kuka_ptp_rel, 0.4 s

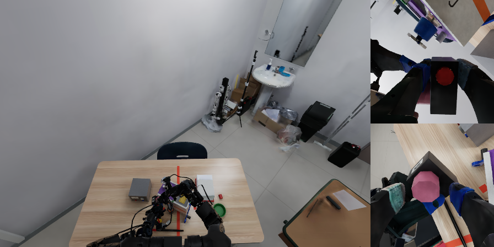R joints 38 8 -40 78 70 9 -74, 280 100 224, -9 78 -62, 68 -40 -61, 50. L joints -11 -58 69 118 77 -26 36, 262 110 179, 85 -26 -46, -9 79 -61, 28. Camera -86 -20 1222, 70 -3 -71, -3 -100 2

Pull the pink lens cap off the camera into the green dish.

R: PTP_REL {A1 0.70, A2 0.74, A3 -1.39, A4 -0.12, A5 1.10, A6 -0.27, A7 1.02}
R: GRIP(49.8)
L: GRIP(0.0)
